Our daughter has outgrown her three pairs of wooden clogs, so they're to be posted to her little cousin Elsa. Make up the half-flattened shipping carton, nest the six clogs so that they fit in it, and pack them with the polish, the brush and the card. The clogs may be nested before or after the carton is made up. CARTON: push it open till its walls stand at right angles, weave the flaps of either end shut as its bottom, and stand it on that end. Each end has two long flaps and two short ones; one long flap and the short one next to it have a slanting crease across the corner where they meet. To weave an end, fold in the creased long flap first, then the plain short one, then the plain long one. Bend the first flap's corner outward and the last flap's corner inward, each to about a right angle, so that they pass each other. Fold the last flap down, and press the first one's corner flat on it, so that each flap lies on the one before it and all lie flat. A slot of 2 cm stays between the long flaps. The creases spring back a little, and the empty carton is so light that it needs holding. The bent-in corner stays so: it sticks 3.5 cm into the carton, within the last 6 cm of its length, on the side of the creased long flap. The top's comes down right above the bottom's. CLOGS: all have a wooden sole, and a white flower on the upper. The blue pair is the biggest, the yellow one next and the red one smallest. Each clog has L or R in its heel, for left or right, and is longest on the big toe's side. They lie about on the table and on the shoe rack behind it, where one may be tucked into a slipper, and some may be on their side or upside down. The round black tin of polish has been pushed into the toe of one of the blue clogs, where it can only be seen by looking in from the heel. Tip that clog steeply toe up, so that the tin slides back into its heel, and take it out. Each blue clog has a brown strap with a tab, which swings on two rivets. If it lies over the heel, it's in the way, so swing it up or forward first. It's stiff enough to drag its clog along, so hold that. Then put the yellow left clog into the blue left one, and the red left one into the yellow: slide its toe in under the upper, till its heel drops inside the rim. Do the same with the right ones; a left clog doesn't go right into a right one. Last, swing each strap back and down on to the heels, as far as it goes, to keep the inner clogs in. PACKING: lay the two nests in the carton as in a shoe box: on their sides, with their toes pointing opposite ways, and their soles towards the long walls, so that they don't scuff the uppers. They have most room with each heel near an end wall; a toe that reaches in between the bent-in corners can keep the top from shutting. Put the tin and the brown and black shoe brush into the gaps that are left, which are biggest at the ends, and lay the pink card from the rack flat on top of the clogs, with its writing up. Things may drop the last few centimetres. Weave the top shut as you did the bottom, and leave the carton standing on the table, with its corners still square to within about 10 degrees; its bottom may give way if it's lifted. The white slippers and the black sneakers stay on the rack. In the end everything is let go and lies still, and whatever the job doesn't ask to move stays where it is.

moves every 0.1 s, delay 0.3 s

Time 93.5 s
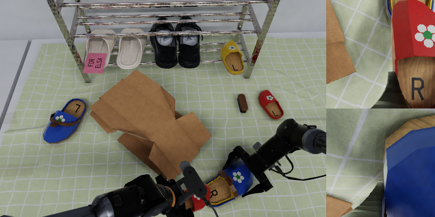C557 R555689306447579469549499413087 L516673288535593513546496411054

R501503501 L518488505501498495490
R501503501 L515488504501498495490
R501503501 L511488503501498495490
R501503501 L509487503501499495490
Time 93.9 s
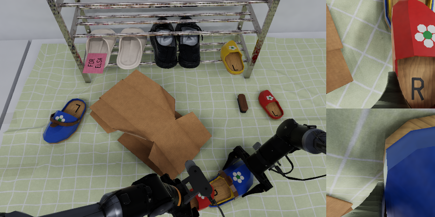C557 R555689306447579469549499413087 L519674288535593513546495411054

R501503501 L509487503501499495490
R501503501 L509487503501499495490
R501503501 L509487503501499495490
R501503501 L507489502501499496490
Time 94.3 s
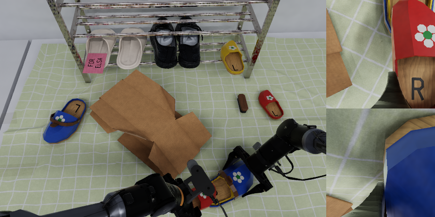C557 R555689306447579469549499413087 L520674289535593514547496412054

R501503501 L505492501500499497490
R501503501 L503494500
R501503501 L502496500
R501503501 L501497500
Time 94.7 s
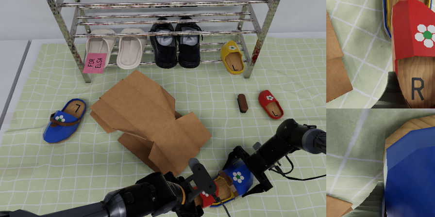C557 R555689306447579469549499413087 L521672289537592515547496412054

R501503501
R501503501
R501503501
R501503501
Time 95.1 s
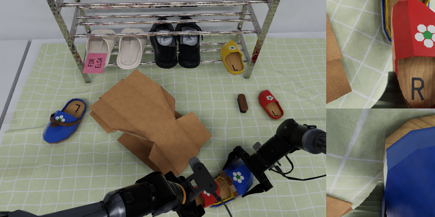C557 R555689306447579469549499413087 L522671289538591515547495412054

R501503501
R501503501 L503512501500498499490
R501503501 L506524502500497498490
R501503501 L513529505500497498490
R501503501 L517532506500498499490
R501503501 L520526508
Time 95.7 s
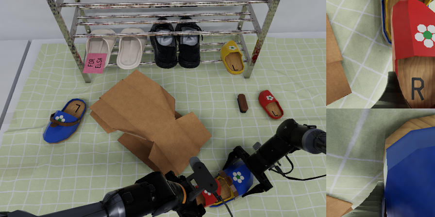C557 R555689306447579469549499413087 L523671290540590516548494412054

R501503501 L523521510500500499490
R501503501 L525515511
R501503501 L525512511
R501503501 L524509511
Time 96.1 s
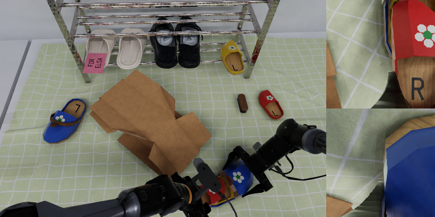C557 R555689306447579469549499413087 L528679293541590517550494414054

R501503501 L522509510
R501503501 L520509509
R501503501 L518509508500501501490
R501503501 L516508507
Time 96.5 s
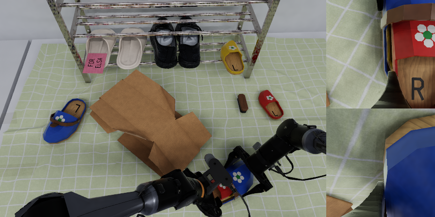C557 R555689306447579469549499413087 L536681297543589518551493414054

R501503501 L514508506
R501503501 L510508504500501501490
R501503501 L509506504
R501503501 L509506504501501500490
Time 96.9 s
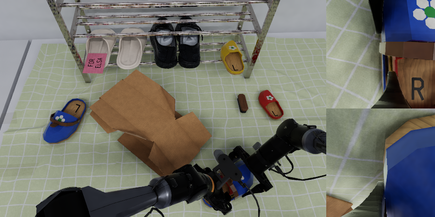C557 R555689306447579469549499413087 L543683300543588518550493414054

R501503501 L510506505
R501503501 L511506505
R501503501 L513506506502500498490
R501503501 L511506506502500498490
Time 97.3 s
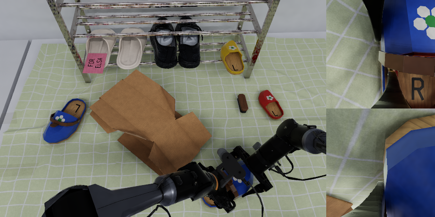C557 R555689306447579469549499413087 L545683301543589517550492414054

R501503501 L508505504
R501503501 L506502503
R501503501 L506502503
R501503501 L506502503
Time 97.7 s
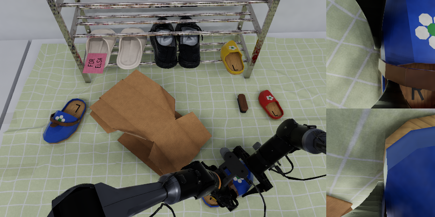C557 R555689306447579469549499413087 L547684302543589517550493414054

R501503501 L506502503
R501503501 L505502502
R501503501 L504502501
R501503501 L503502501
R501503501 L502501500
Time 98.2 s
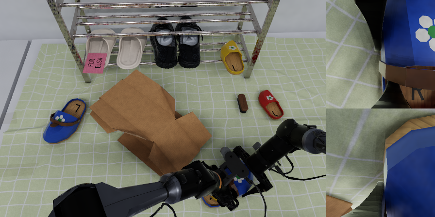C557 R555689306447579469550499413087 L547684302543589518550493414054

R501503501
R501503501
R501503501
R501503501 L501501500500500500515
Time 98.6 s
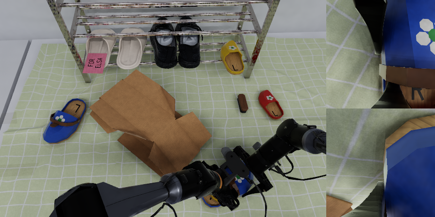C557 R555689306447579469550499413087 L548685303544588518550493414054

R501503501 L501501500500500500515
R501503501 L500500499500500500513
R500503501 L501498502
R500503501 L501499502
R500503501 L500499502
